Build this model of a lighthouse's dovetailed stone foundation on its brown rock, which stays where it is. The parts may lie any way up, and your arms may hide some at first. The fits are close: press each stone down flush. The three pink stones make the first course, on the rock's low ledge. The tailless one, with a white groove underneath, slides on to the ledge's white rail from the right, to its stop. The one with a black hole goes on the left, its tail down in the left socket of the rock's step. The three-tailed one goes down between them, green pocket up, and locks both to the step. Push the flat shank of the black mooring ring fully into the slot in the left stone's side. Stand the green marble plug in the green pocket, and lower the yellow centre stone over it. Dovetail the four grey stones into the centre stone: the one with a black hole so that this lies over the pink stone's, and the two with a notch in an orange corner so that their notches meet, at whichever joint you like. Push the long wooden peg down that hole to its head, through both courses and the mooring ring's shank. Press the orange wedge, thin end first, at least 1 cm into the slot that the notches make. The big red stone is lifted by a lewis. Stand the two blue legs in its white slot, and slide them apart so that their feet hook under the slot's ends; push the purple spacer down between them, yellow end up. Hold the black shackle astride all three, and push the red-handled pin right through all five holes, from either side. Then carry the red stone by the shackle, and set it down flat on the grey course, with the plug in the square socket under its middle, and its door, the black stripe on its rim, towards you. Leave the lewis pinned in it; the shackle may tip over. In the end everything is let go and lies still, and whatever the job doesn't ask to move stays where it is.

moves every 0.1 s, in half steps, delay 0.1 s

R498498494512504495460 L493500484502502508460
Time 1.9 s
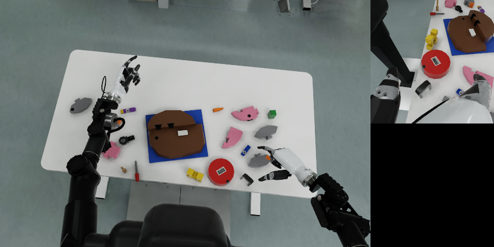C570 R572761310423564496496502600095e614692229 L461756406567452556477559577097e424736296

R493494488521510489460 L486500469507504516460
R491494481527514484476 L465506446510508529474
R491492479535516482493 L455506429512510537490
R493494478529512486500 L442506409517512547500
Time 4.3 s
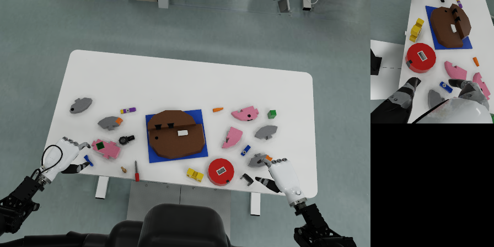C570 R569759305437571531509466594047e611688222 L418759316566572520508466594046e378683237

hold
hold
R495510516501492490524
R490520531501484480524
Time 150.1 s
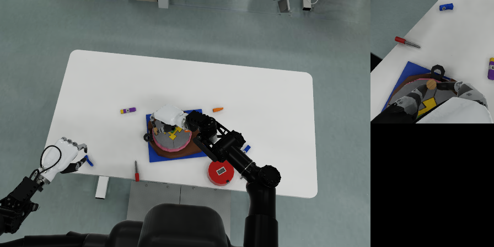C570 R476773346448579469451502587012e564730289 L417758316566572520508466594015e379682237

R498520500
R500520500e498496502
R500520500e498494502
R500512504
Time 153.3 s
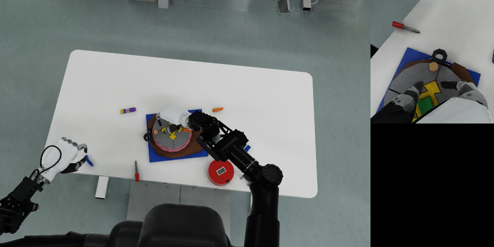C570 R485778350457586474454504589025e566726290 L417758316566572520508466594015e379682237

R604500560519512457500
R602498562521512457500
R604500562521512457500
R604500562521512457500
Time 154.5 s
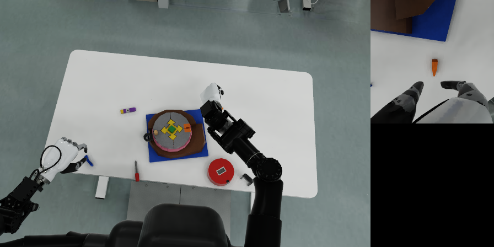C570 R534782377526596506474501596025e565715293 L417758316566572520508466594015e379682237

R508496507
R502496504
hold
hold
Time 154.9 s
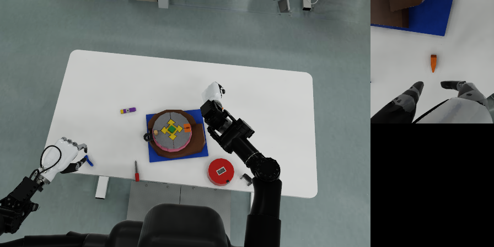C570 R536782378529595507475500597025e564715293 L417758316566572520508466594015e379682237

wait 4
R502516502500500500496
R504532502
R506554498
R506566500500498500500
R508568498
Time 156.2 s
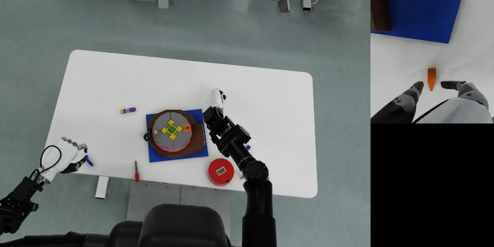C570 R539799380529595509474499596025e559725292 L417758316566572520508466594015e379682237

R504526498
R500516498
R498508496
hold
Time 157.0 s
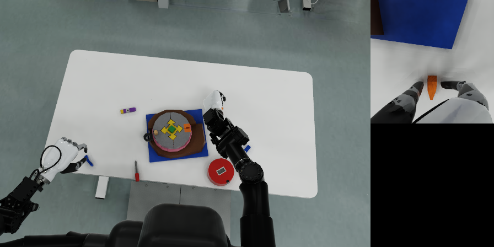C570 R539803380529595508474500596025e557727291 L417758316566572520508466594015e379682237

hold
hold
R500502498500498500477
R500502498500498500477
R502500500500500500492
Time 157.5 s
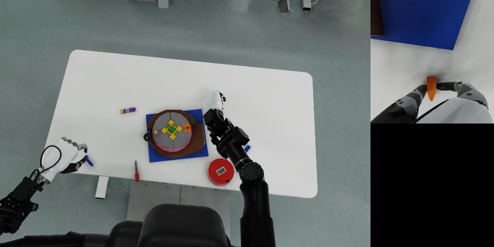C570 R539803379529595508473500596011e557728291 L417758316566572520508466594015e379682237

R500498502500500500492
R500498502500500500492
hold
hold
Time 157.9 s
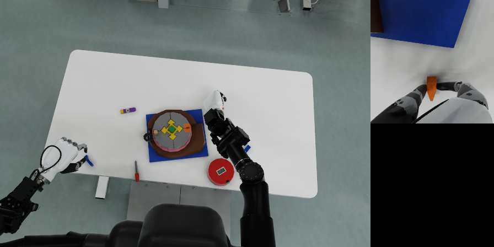C570 R540803379529595508473500596011e557728291 L417758316566572520508466594015e379682237

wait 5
R500482500
R500464500
R487446489496502524492
R474440476491506547492
R469438460486508567492
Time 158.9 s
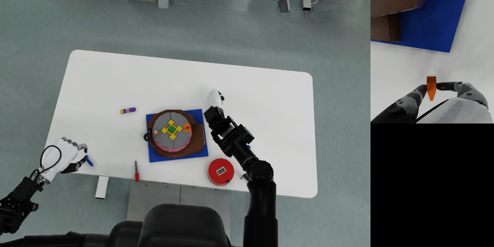C570 R534796377516599505473499596011e565724291 L417758316566572520508466594015e379682237

R457444447483510585492
R458454440480510591492
R458462438478510592492
R456466439477510588492
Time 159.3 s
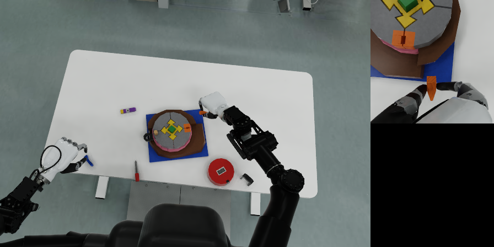C570 R521781366453588494480496598011e582725284 L417758316566572520508466594015e379682237

R454470437477508586492
R461480446482508571493
R467490454483506555493
R474504468488504539493
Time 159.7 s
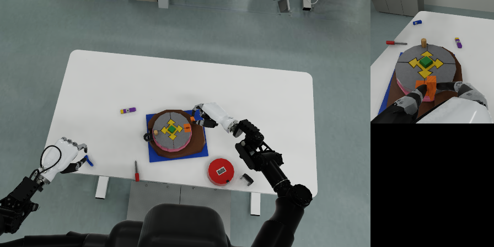C570 R511772357414551489486498599011e588735276 L417758316566572520508466594015e379682237

R481520477492502527493
R491526489495500514493
R498526496
R500514498
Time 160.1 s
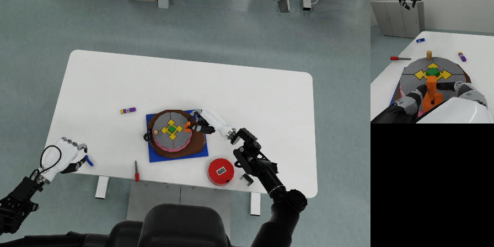C570 R507773352406531488487501599011e586742272 L417758316566572520508466594015e379682237

R500506498
hold
hold
R500510500498502500493
R500520502496504502493
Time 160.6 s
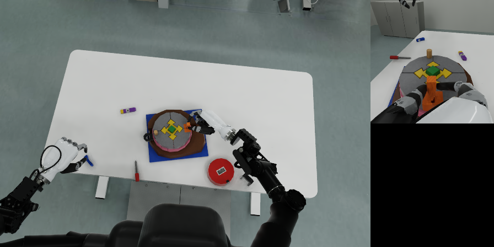C570 R507775352406530488488501599011e586742272 L417758316566572520508466594015e379682237

R500522500
R498518498
R500514498
R500504500
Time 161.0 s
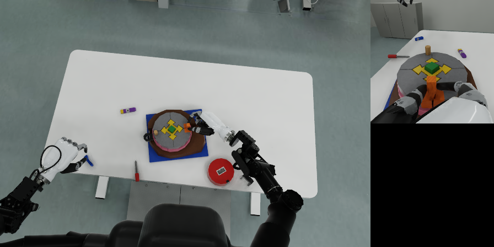C570 R507778353405529489489502599011e584744272 L417758316566572520508466594015e379682237

hold
hold
R500508500
R500514500
R500514500
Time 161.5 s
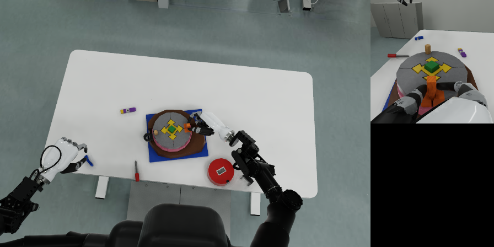C570 R507779353405529489489502599011e584744272 L417758316566572520508466594015e379682237

R500514500
R500510498
R500506498
R500506498
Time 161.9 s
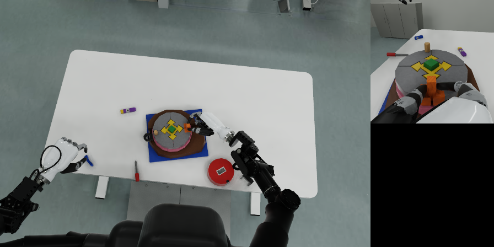C570 R507781353405529489489502599011e583745272 L417758316566572520508466594015e379682237

R500506498
R500506498
R500506498
R500506498
R500506498
R500504498
R500504498
R500504498
R500504498
R500504498
R500504498498500500520
R500504498498500500520
R500504498498500500512
R502496504
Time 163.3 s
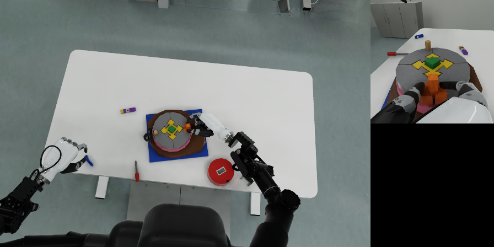C570 R507782352405529489489503599022e583745272 L417758316566572520508466594015e379682237

R502496502
R500494502
R500496502
R508484501
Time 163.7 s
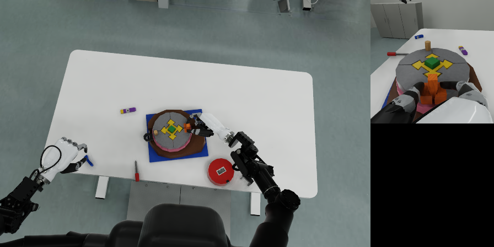C570 R507782352405529489489503599022e583745272 L417758316566572520508466594015e379682237

R516468503
R544470497509494487500
R564478490514486475500
R591498482523478456500
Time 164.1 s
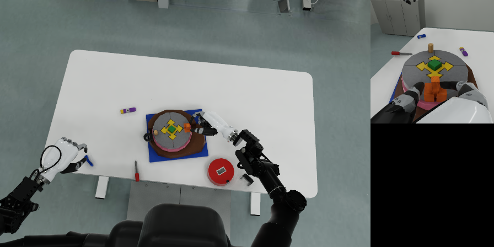C570 R512777351407534486485500599022e588741271 L417758316566572520508466594015e379682237

R609514473533470444500
R621520472534468438500
R621518472536466438500
R619514473538466437500
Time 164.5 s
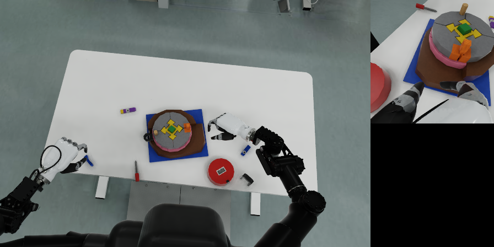C570 R530782345429567478464491593022e596731270 L417758316566572520508466594015e379682237

R618518471536466438500
R612516471534468442500
R604514471533470446500
R585514477525476456500e522452475
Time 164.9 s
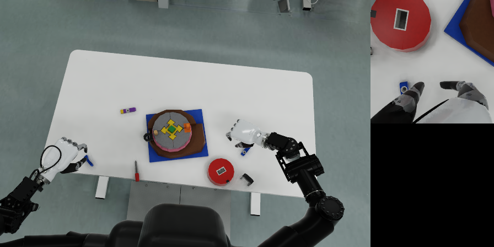C570 R556788337478597489433493574022e605718265 L417758316566572520508466594015e379682237

R567512482520482467500e515458481
R542508495515488479500
R524518499507494490500
R510522497502498496500
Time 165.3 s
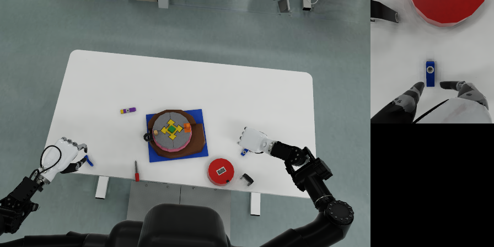C570 R567792333499600500424499565022e608712261 L417758316566572520508466594015e379682237

R502524496
R500514498
R500508498e496492506
Re498490506
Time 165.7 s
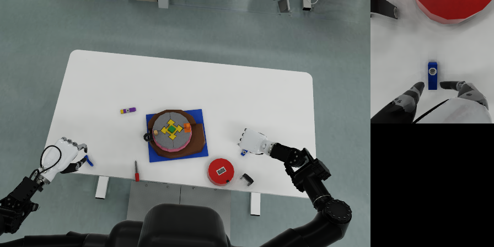C570 R569796333501600500424501565022e608713261 L417758316566572520508466594015e379682237

R499492508
R498496504
hold
hold
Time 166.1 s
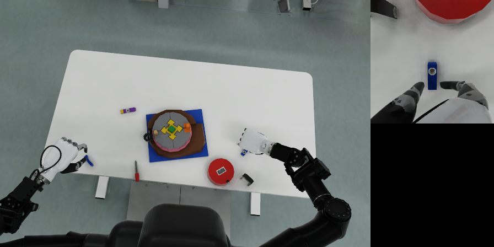C570 R569795334501600501424500565022e607712262 L417758316566572520508466594015e379682237

hold
hold
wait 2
R500512502
R500524502
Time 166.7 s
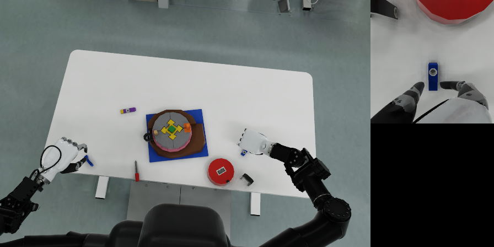C570 R569796334501600501424500565023e607713262 L417758316566572520508466594015e379682237

R500532498
R500530496500502500500
R500524496
R500520496e493498512
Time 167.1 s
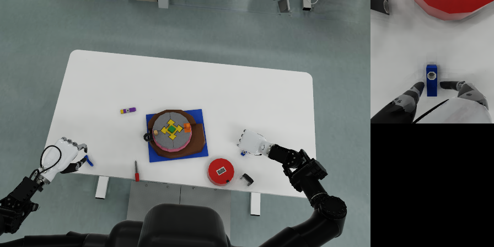C570 R569801334501600502424500565023e606715264 L417758316566572520508466594015e379682237

R500512498e493494512
R498498506
hold
hold
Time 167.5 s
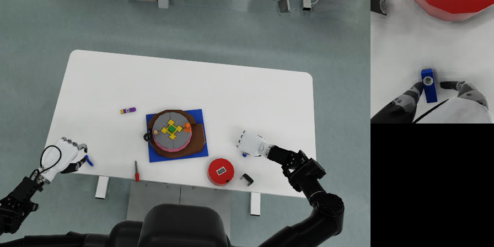C570 R569803334501600501424500566023e605715265 L417758316566572520508466594015e379682237

hold
R500488498
R500476498
R502470500
R502470502
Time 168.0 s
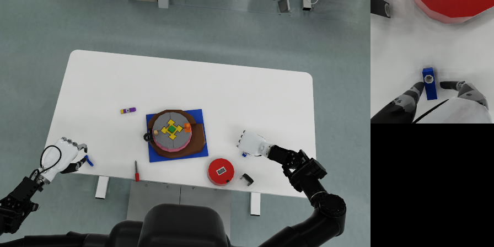C570 R569800333501600501424500565023e606713264 L417758316566572520508466594015e379682237

R500474502
R500478500
R502488500
R502496500e498490504
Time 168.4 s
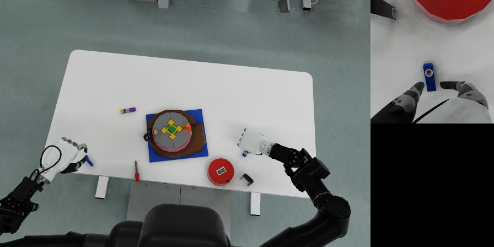C570 R568796333501600501424500565023e607710263 L417758316566572520508466594015e379682237

Re498492504
R498492506
R498496502
hold
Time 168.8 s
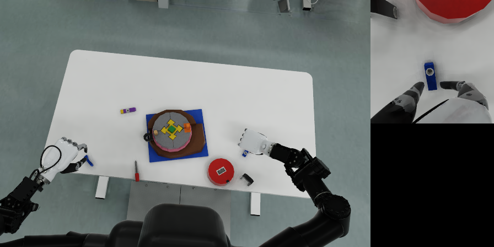C570 R569795333501600501425500566023e607709264 L417758316566572520508466594015e379682237

hold
hold
R504490498500494498500
R506478496500488498500
R508486501502490500500
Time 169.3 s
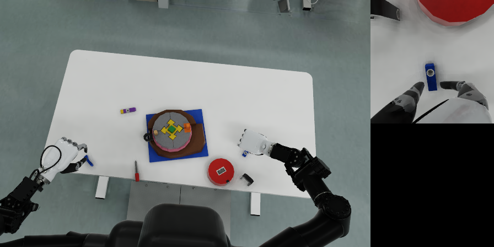C570 R569795333501600500423501564023e607709264 L417758316566572520508466594015e379682237

R508502503502492500500
R502514500
R498518500
R498512500
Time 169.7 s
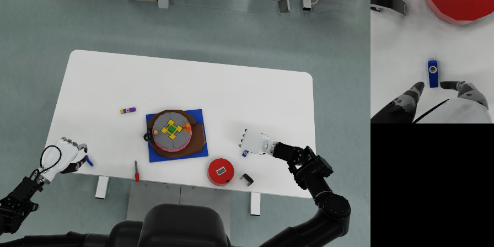C570 R570794333501600501419500559023e606709264 L417758316566572520508466594016e379682237

R500504500e496494506
Re496492506
R497494508
R498498504
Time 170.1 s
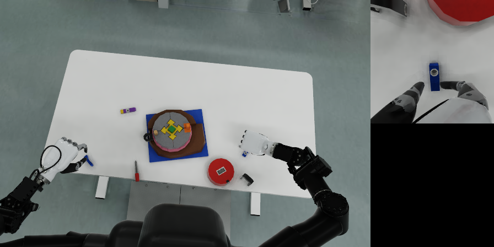C570 R570796332501600501419501559023e606709265 L417758316566572520508466594016e379682237

hold
hold
hold
R498512500500496500500
R498524502500492500500
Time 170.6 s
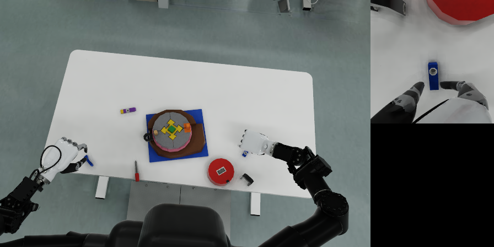C570 R570796333501600502419500559023e605709265 L417758316566572520508466594016e379682237

R500532498498492500500
R500530498
R498524498
R498520496
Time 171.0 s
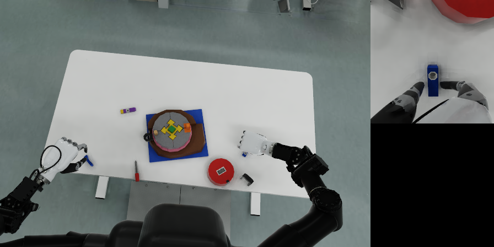C570 R570801333501600501417500556023e604712268 L417758316566572520508466594016e379682237

R500512498
R500506498
hold
hold
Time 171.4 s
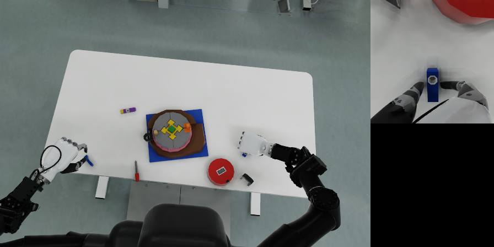C570 R570803333501600501417500555023e603714268 L417758316566572520508466594016e379682237

R500500498500500500475
R500500498500500500475
R500500498500500500489
R502500500500500500489
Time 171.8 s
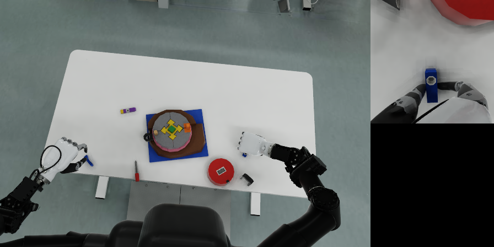C570 R569803333501600501417500555014e603714268 L417758316566572520508466594016e379682238

R502500500500500500489
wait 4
R500482500 L516498501500504498500
R500464500 L534498502502506496500
R480444497490506505490 L560496502505512492500
R459434493479514509490 L578494503507518490500
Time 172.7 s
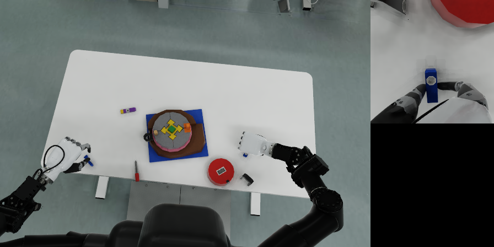C570 R570800332501600500417501555014e604712267 L420758316567572519510466593016e378683238

R431428486465520516490 L601492506509522485500
R413426479455526521490 L617492507509526483500
R398424476451526523490 L625492506509528483500
R394426475449528523490e478472527 L625490506509528483500
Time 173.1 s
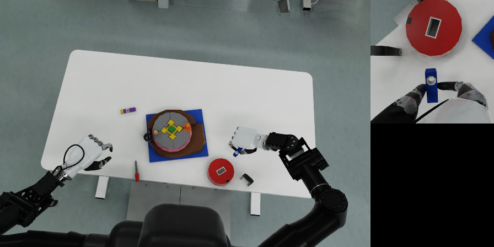C570 R554784327484594471429510569014e603705269 L442757317576564511522458588016e375693246

R398430474451526523490e478476525 L627490504509528481500
R402428476455524521490 L627490506509526481500
R423444479463520516490 L627490506509526481500
R439458482471516514490 L627488504511528481500
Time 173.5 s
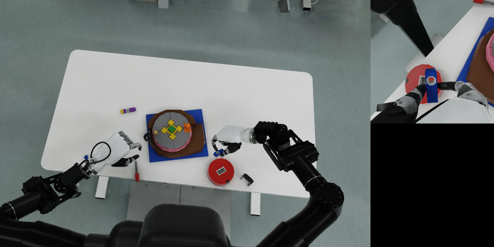C570 R534770322461574445441525577014e599702273 L467755319584554500533449580016e376708259

R455470487477512509490 L625488506511528481500
R465478488482506507490 L627488506509528481500
R474482494488506505490 L620490502509526483500
R480486495492504502490 L612490501509526485500e571584550
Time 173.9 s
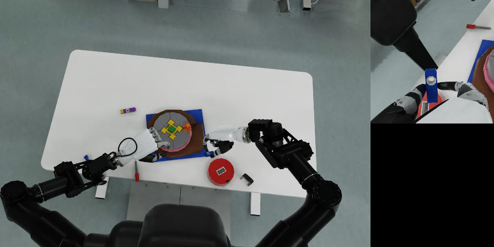C570 R526764319450561438446534577014e598702275 L492754320589544487540440569016e385725274

R488492497 L590492500505520488500e562574532
R494496498e502510500 L572498499501512490500
R496498498e504512498 L552504495502508494500
R500506496 L540504494502506496500
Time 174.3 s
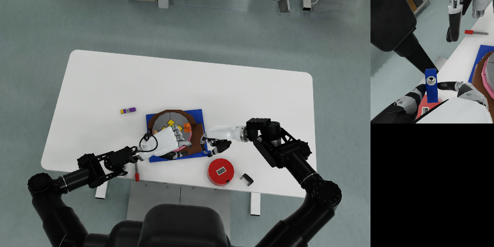C570 R523762319449560438447535577014e598702275 L507753321589539478544434561016e396736281

L530508492e522532497
L524506493e517534489
L512504495
L504502498
